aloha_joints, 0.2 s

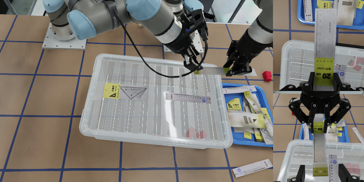R joints 121 -68 80 -130 -52 -50, 479 258 358, 0 71 -71, 100 0 0, 59. L joints -71 -86 -98 -86 90 -72, 479 395 311, -1 -1 -100, 100 0 -1, 34. Camera 870 7 830, -49 6 -87, 2 100 6
[-1.239, -1.507, -1.717, -1.499, 1.565, -1.251, 0.39, 2.115, -1.181, 1.388, -2.261, -0.916, -0.864, 0.68]

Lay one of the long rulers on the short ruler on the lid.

[-1.239, -1.509, -1.717, -1.498, 1.565, -1.251, 0.26, 2.122, -1.171, 1.384, -2.272, -0.919, -0.857, 0.68]
